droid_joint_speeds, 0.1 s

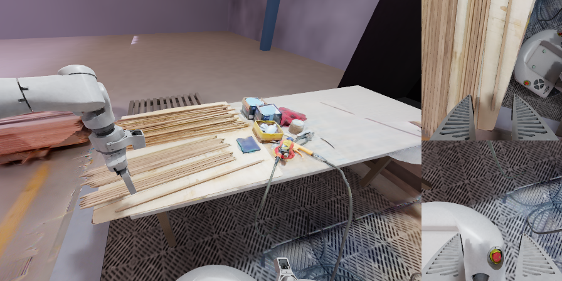R joints -83 0 0 -103 -1 -55 0, 221 -227 -276, 25 0 -97, 1 -100 0, 119. L joints -43 70 101 -117 -35 77 -51, 447 331 125, 0 0 -100, -84 -54 0, 83. Base. Camera 53 26 646, 78 1 -63, 1 -100 0

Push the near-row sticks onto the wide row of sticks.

[0.00, 0.00, 0.00, 0.00, 0.00, 0.00, 0.00, 0.01, 0.00, 0.00, 0.00, 0.00, 0.00, 0.00, 0.00, 0.30, 0.051, -0.005, -0.08]
